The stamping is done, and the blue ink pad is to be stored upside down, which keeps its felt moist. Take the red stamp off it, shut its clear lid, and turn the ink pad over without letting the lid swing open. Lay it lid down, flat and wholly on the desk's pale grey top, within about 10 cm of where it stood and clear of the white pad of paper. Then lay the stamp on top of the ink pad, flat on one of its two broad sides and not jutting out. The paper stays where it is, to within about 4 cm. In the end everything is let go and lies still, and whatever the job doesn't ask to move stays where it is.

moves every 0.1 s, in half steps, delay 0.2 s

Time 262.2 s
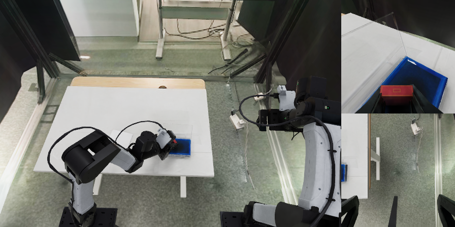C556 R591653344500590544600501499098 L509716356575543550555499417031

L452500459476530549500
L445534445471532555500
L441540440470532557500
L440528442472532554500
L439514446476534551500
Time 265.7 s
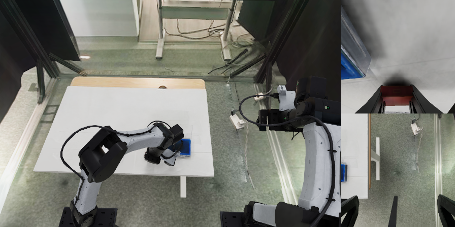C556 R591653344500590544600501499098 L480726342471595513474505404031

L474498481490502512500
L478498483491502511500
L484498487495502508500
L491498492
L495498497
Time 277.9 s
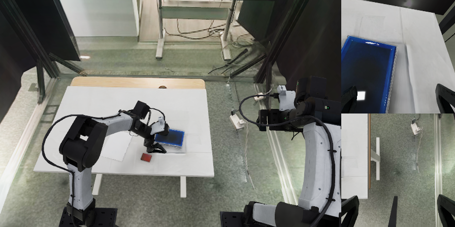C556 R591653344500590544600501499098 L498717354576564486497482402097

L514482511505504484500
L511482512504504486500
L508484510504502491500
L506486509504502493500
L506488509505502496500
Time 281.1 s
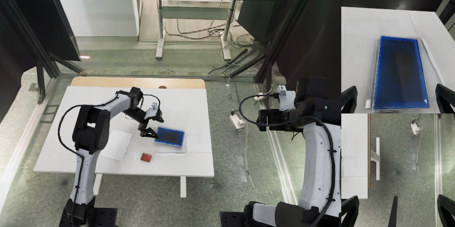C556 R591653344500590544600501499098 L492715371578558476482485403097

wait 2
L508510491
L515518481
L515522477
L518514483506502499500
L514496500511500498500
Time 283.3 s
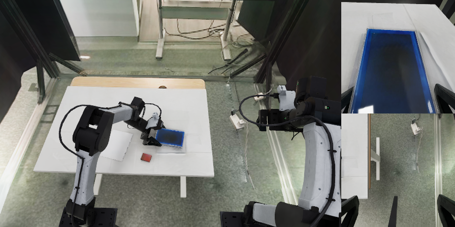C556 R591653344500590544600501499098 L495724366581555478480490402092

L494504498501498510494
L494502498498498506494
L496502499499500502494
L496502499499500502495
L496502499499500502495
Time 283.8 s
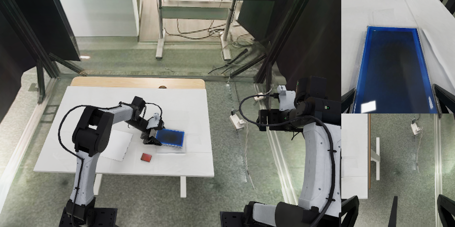C556 R591653344500590544600501499098 L495725366579558480481492402086

L496502499499500502507
L496502499
hold
hold
hold
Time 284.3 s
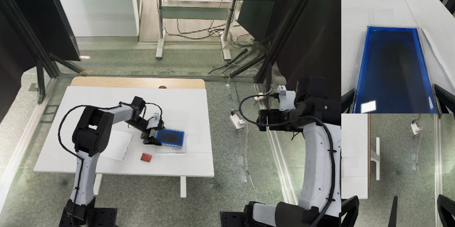C556 R591653344500590544600501499098 L495725366579558480481492402085

L494482494503508514500
L494462491507518526500
L492446487510524535500
L495430485515530536500
L498426482517532533500
L498422482518534531500
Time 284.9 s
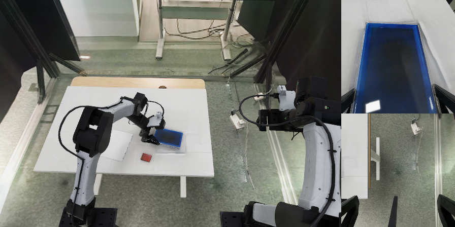C556 R591653344500590544600501499098 L492722365566571475476489403086

L500424486522534529500
L503424488524534525500
L505432489524532525500
L505434492527532525500
L508438495530530524500
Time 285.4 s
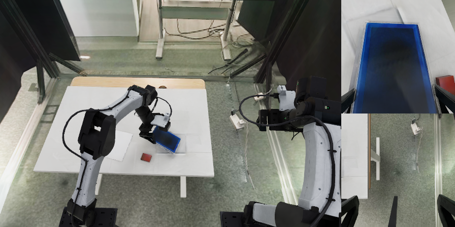C556 R591653344500590544600501499098 L490714362538588471461487409086

L508442498531530522500
L511442502532530521500
L513440506535530520500
L515442507537528520500
L515446507537528520500
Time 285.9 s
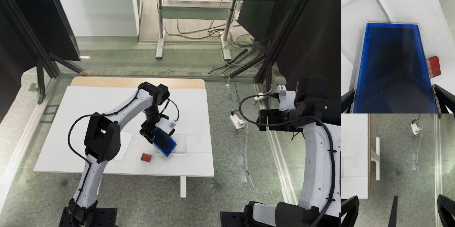C556 R591653344500590544600501499098 L488708359511597477448486416086

L518446509538526518500
L519446515541526517500
L521448519542526516500
L523446520545524515500
L523448520545524515500
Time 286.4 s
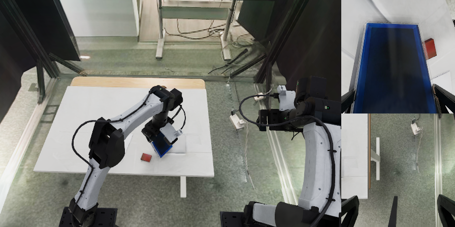C556 R591653344500590544600501499098 L488704357486599495437487424086

L523452520545524515500
L525456521545522515500
L527460525548520514500
L529462529549518513500
L531464530552518512500
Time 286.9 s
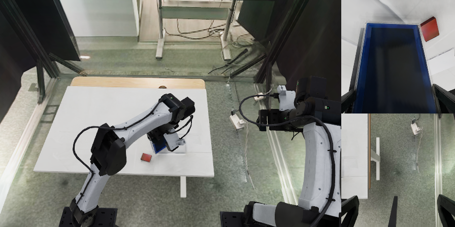C556 R591653344500590544600501499098 L489698357467592522426489434086

L533466531554516509500
L534470532557516508500
L538474534558514507500
L539478535559512505500
L541486536559510505500
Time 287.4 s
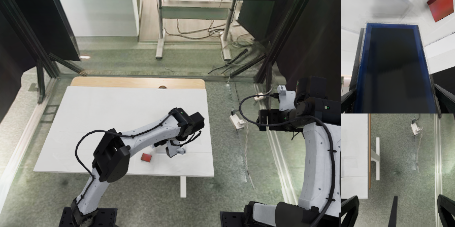C556 R591653344500590544600501499098 L491697358456576548419489443086

L539494535559508505500
L536506533552506501500
L532516528542504498500
L530522524533502497500
L529516521526502493500
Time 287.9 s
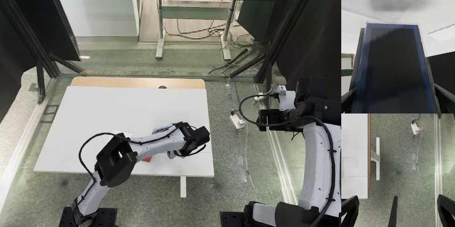C556 R591653344500590544600501499098 L494697361453555569415494447085

L527514517522502493500
L525516514517502492500
L523518513515502491500
L521520511513500492500
L521518509511500490500
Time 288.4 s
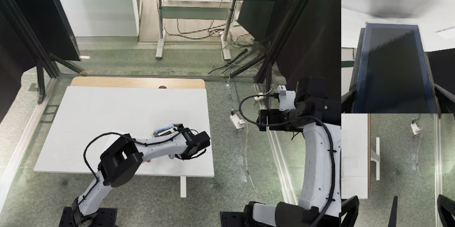C556 R591653344500590544600501499098 L495700362453547575415497448085

L522516510511500490500
L522512510511502490500
L521508509511502490500
L521508509508502491500
L519508508507500490500
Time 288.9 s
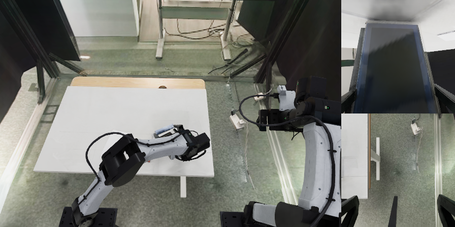C556 R591653344500590544600501499098 L495702363453545575415498448085

L519506508507500490500
L517506506505500492500
L516506505504500493500
L512504503502500494500
L511504502
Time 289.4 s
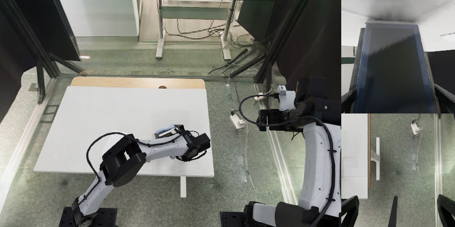C556 R591653344500590544600501499098 L496703363454544577415500448085

L506504502499500494500
L504504501
L503504499
L503504499
L501504498
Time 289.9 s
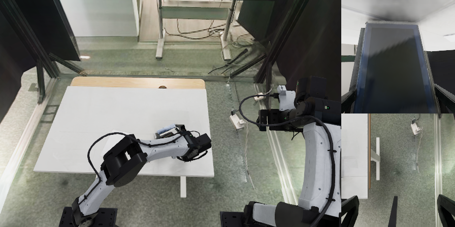C556 R591653344500590544600501499098 L497703364454543578414502448085

L501504498
L501504498
L501504498
hold
L508514484487502494508
L516524468479502489500
L522536455468504484500
L525546447459504478500
L519550448455504478500
L513546451452504478500
L508542455451506480500
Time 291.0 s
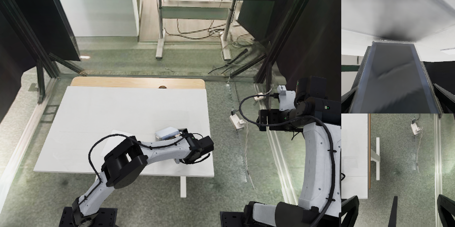C556 R591653344500590544600501499098 L502708359460556572414504450086

L502540456450508482500
L497540460452508483500
L493536467453508484500
L489520476466506490500
L488518478468506491500
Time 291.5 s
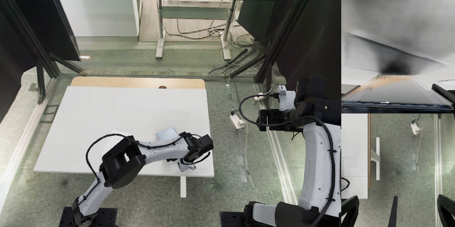C556 R591653344500590544600501499098 L507718352473579555413504451086

L487516480471508493500
L487514480473508494500
L486510481474508493500
L486508481474506493500
L486510481472506491500
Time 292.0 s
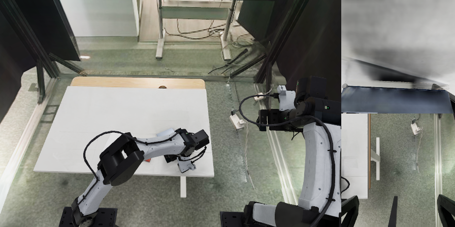C556 R591653344500590544600501499098 L507723350482590541412504452086

L486508481470506490500
L487508480469508489500
L487504480474508493500
L485506479476508494500
L485506479482506498500
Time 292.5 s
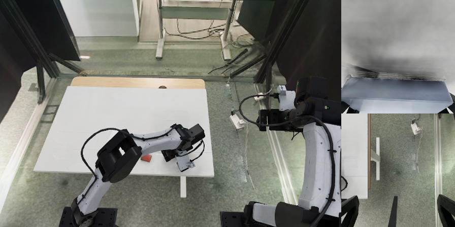C556 R591653344500590544600501499098 L508726350489595529412504452085

L486504481486506500500
L486504481489506502500
L484504480489504502500
L486504481491504503500
L486504481491502503500
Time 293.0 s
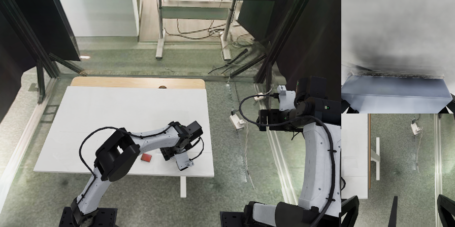C556 R591653344500590544600501499098 L508726349493597524412505454085

L485504483492502505500
L485504486494500506500
L486504489494500506500
L487504494497500505500
L489504495
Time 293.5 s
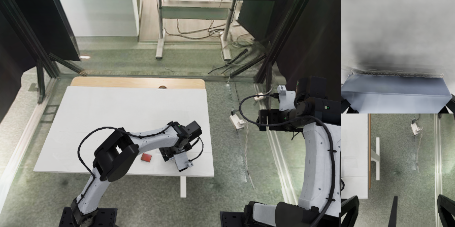C556 R591653344500590544600501499098 L508726348495598520411504455085

L489502498
L491502499
L493502500
L493502503
L495502504
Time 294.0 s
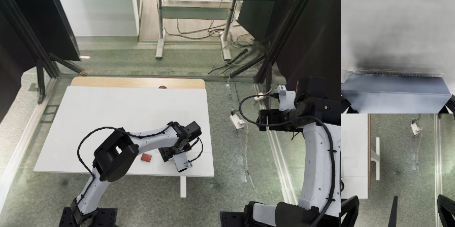C556 R591653344500590544600501499098 L507726347494598519411503455085

L497502505
L497500505
L497502505
L497502505
L497500505
L497500505
L497500505
L498502503
L498500503
L498502503502498501514
L499500502502498501512
L502500504502498501508
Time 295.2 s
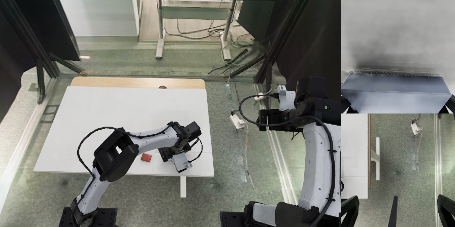C556 R591653344500590544600501499098 L507726346493598518411502455085

L509500504
L511498505
L513498506
L518490498
L525482490
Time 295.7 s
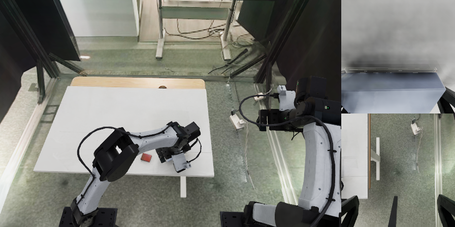C556 R591653344500590544600501499098 L505726346491598518411500455097

L529472481
L532464473
L533458464
L528454461
L496454473497488493500
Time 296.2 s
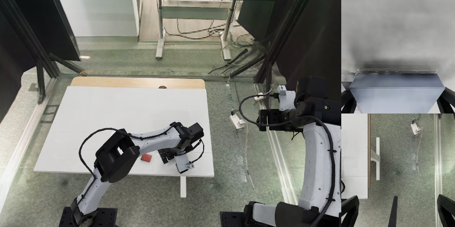C556 R591653344500590544600501499098 L508724344490598519411500454097

L465452484494474487500
L445450493492464483500
L436448499490458479500
L443456499489456476491
L448468492489456476491
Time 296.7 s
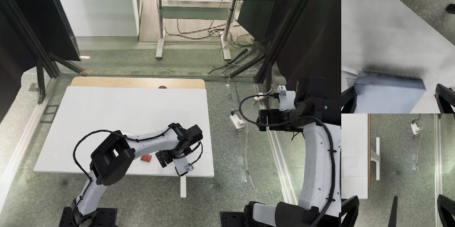C556 R591653344500590544600501499098 L503720340489598514417499444097

L454476489488458475486
L462478492489458473491
L466478497491456473487
L468478498492456471491
L468478498492456471487
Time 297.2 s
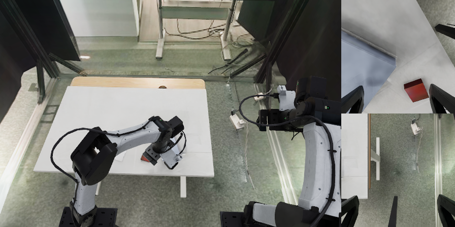C556 R591653344500590544600501499098 L489718340493600504437499422079

L467478500492456471491
L470478502494460472488
L474478500494462472492
L487478498496472476493
L496478499498478477500
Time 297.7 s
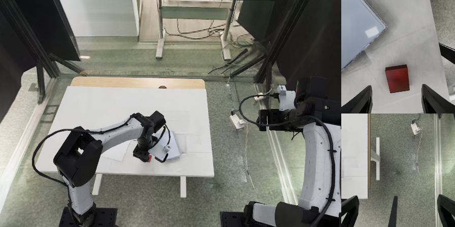C556 R591653344500590544600501499098 L477718340502600496463497407059

L509480501500488481500
L514480500503494485500
L516480501504498486500
L516480501506500487500
L516480501506502487500
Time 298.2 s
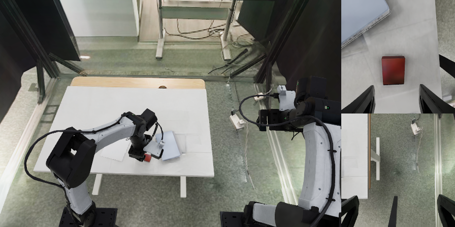C556 R591653344500590544600501499098 L474718340507600494474496403055

L514480500506502487500
L513482502505502489500
L509490501503502492500
L506498499
hold
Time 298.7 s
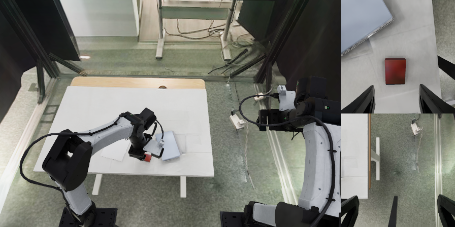C556 R591653344500590544600501499098 L475716340512599496474499403055

hold
hold
hold
L499518502
L499532502
L502534501
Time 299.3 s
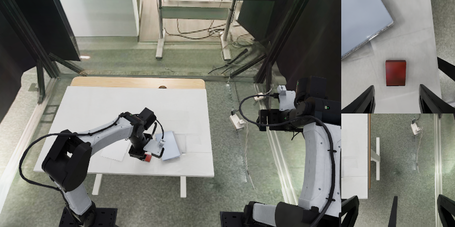C556 R591653344500590544600501499098 L476716340514599496474500403054

L502534504
L503536507
L501538503
L499534502
L500530500
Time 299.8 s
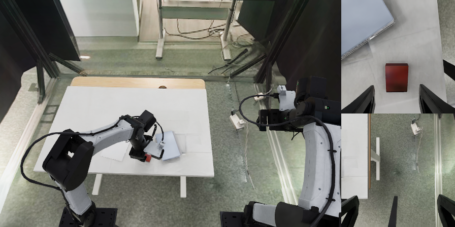C556 R591653344500590544600501499098 L476720340514599497474501403054

L501530503
L500532500
L498532499
L498528499
L498522499498502503495
